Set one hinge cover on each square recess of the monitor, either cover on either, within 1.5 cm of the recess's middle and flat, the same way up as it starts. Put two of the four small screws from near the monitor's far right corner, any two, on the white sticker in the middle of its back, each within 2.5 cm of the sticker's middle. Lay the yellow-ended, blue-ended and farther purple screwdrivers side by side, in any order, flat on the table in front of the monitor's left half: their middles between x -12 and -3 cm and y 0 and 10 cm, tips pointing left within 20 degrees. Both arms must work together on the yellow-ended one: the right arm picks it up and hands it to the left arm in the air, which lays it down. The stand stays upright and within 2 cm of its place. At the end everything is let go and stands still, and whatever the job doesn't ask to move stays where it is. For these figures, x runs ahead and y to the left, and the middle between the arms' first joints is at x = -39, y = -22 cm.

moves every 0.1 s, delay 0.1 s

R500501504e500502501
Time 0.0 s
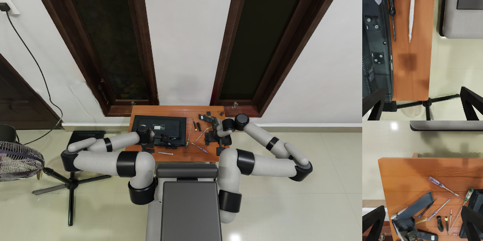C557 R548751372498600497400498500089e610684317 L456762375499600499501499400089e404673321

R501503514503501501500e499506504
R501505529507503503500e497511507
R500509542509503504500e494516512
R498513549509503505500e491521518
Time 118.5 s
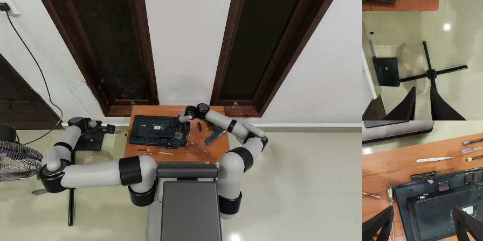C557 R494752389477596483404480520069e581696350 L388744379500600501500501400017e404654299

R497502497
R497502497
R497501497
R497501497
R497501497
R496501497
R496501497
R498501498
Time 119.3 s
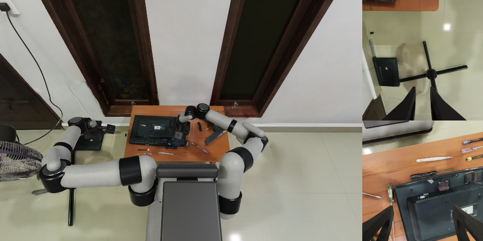C557 R494752389477596483404480520069e581696350 L388744379500600501500501400017e404654299

R498501498
R497501498
R497501498
R497501497
R498501497
R498502498
R498501498
R498501498
R498501498
R498501498
R498501498
R499501498
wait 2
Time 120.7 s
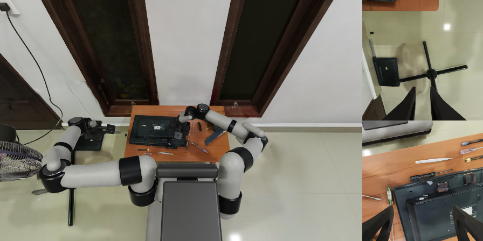C557 R493752389476595482404480521069e581696350 L388744379500600501500501400017e404654299

hold
hold
hold
hold
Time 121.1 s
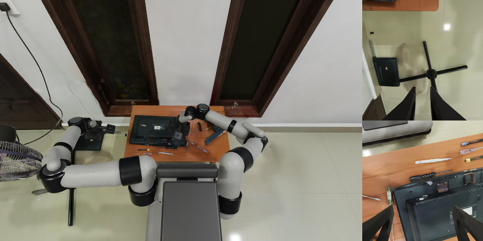C557 R493753389476595482404480521069e581696350 L388744379500600501500501400017e404654299

hold
hold
hold
hold
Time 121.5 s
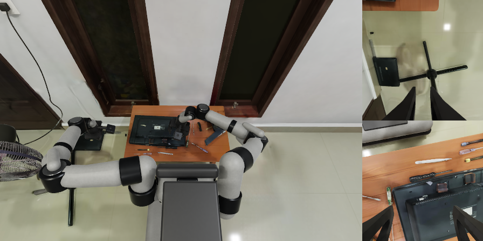C557 R493752388476595482404480521069e581696350 L388744379500600501500501400017e404654299

hold
hold
hold
hold
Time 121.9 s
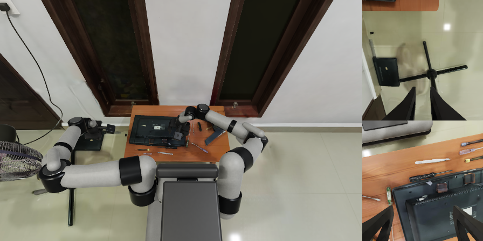C557 R493752388476595482404479521069e581696350 L388744379500600501500501400017e404654299

done
